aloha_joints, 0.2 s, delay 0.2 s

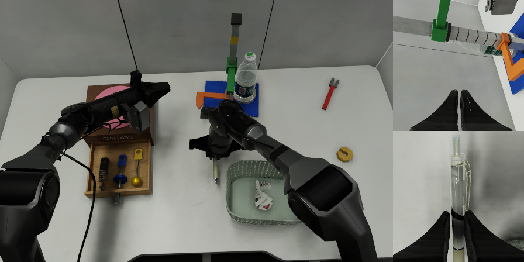R joints 35 132 -105 1 63 35, 390 -28 53, 5 9 -99, 0 -100 -9, 10. L joints -2 122 -82 78 -57 28, 510 95 200, 49 -85 -18, -24 7 -97, 0. Camera 11 6 880, 48 2 -88, -2 -100 -3
[-0.026, 2.122, -1.425, 1.356, -0.999, 0.488, 0.00, 0.619, 2.312, -1.841, 0.020, 1.099, 0.606, 0.10]

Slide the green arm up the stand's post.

[-0.026, 2.122, -1.425, 1.356, -0.999, 0.488, 0.00, 0.692, 2.234, -1.750, 0.026, 1.062, 0.694, 0.00]
